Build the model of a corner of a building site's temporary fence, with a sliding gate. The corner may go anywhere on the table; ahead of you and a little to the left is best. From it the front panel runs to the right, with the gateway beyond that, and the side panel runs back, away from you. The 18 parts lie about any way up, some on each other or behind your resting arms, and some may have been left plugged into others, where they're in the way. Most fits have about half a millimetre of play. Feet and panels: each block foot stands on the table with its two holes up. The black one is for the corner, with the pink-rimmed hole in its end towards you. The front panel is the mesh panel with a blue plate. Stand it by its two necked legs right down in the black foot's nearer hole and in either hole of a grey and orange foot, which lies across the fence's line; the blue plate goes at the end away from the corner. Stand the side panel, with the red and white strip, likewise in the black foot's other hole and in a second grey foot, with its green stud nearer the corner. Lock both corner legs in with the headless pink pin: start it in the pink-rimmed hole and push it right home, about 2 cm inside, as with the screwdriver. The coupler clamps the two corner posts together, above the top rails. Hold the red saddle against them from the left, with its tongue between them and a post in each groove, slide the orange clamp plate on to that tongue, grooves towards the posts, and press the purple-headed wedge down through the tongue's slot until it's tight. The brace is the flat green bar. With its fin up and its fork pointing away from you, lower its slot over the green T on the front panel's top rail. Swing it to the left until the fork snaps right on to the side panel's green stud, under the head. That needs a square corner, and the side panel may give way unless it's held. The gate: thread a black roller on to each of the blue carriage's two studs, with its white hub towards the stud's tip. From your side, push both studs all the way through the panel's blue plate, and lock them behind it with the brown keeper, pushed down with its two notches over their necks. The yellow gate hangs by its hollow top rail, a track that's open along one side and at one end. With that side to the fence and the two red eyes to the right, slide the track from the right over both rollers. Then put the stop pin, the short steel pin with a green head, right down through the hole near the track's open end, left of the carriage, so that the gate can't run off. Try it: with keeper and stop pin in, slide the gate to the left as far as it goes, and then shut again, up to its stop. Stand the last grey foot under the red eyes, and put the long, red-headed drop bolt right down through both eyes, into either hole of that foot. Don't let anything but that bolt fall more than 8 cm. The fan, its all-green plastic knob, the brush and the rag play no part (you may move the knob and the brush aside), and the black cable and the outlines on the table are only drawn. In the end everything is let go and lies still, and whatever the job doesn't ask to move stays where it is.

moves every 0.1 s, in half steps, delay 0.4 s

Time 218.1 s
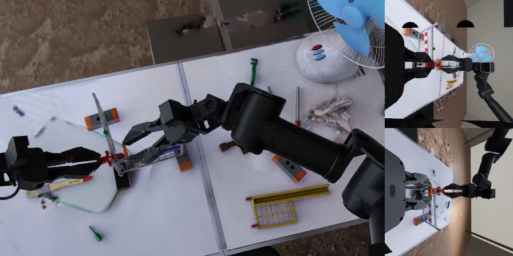C570 R456741322419553474469500595037e583697293 L441738317582551527531499405013e396686220

R488500497
R489498495
R489500495
R489500495
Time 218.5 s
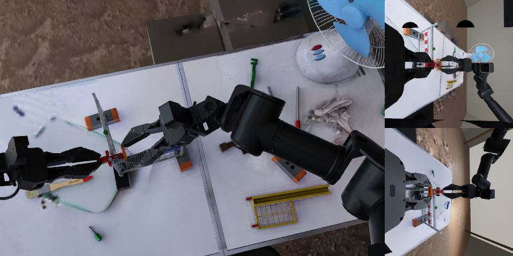C570 R455741321419552473469500595037e583698292 L441738317582551527531499405013e396686220

R491500496
R496500499
hold
hold
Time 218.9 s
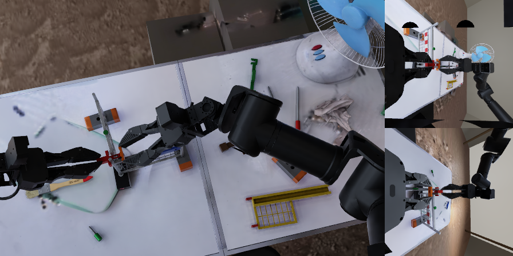C570 R454741321418552474469500595037e582698292 L441738317582551527531499405013e396686220

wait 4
R492500498
R486500496
R489500495
R491500496
R490500497
R490500497
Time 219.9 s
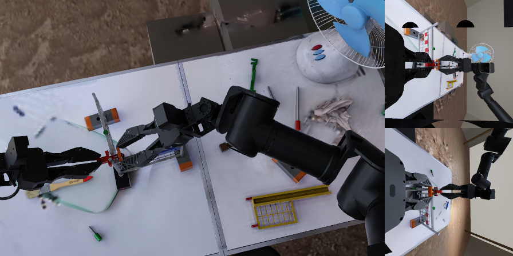C570 R452741321419552474469500595037e581698292 L441738317582551527531499405013e396686220

R490500497
R488500497
R489500495
R495500497
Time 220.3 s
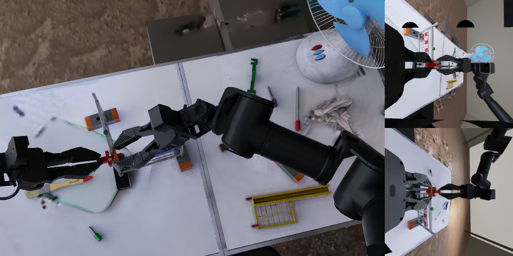C570 R450741320419552473469500595037e579699292 L441738317582551527531499405013e396686220

R497500497
R497500497
R497500497
R497500497
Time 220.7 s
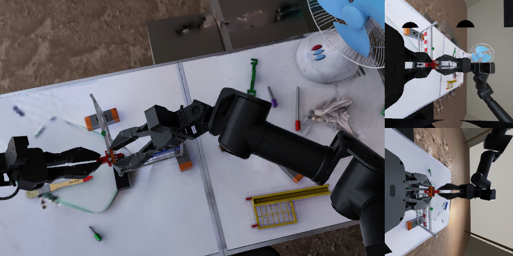C570 R449741319419552474469500595037e578699292 L441738317582551527531499405013e396686220

R497500497
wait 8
R497500497500500500514
R497500497500500500510
R497500497500500500509
hold
hold
hold
hold
